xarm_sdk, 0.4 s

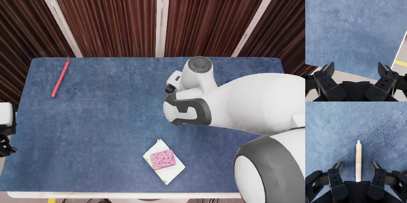R 536 -136 22, 0 0 -100, 81 -59 0, 55. L 362 462 162, 0 1 -100, -97 -26 0, 85. Camera 181 -1 884, 40 0 -91, 1 -100 1
right.set_servo_cartesian([535.6, -135.8, 21.9, -180.0, 0.1, 53.9])
right.set_gripper_position(547)
left.set_servo_cartesian([362.1, 462.0, 162.1, -179.9, 0.3, -74.9])
left.set_gripper_position(848)

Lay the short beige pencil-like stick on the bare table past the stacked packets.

right.set_servo_cartesian([536.4, -135.7, 21.9, -180.0, 0.1, 53.9])
right.set_gripper_position(1)
left.set_servo_cartesian([362.3, 462.1, 162.2, -179.9, 0.3, -74.9])
left.set_gripper_position(845)
